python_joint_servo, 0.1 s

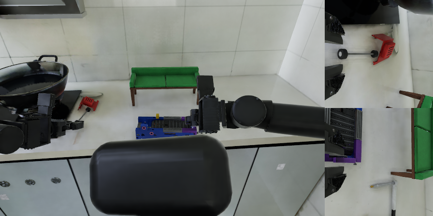R joints -105 -55 99 -123 -134 8 -74, 548 -164 83, 75 -7 -66, -9 -100 1, 22. L joints -97 70 -103 -95 95 18 10, 656 343 24, 84 -21 -50, -24 -97 0, 38. Camera -67 20 562, 83 -7 -55, -8 -100 0
right.servo_j([-1.838, -0.961, 1.731, -2.145, -2.335, 0.144, -1.297])
right.gripper.move(0.022)
left.servo_j([-1.693, 1.228, -1.794, -1.654, 1.658, 0.317, 0.181])
left.gripper.move(0.038)

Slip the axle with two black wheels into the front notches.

right.gripper.move(0.023)
left.servo_j([-1.684, 1.208, -1.797, -1.629, 1.657, 0.306, 0.175])
left.gripper.move(0.039)
